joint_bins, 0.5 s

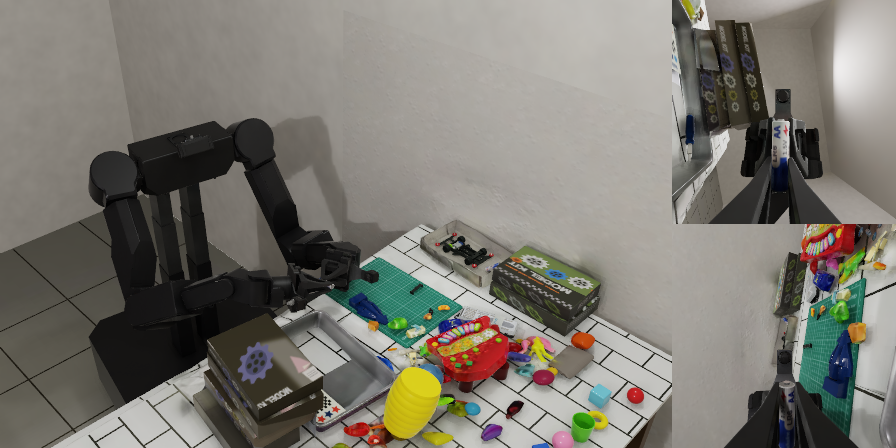R joints -54 6 37 -80 -107 -28 40, 680 98 144, 34 93 -15, 20 -23 -95, 12. L joints 28 -9 -1 93 113 18 -49, 650 112 134, 53 -80 30, -20 22 95, 12. Torso joints 160. Base. Camera 1783 -621 1225, -68 46 -56, 56 83 0

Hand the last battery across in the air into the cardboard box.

128 128 128 128 128 130 128 72 128 128 128 128 128 129 128 13 128 128 128 128
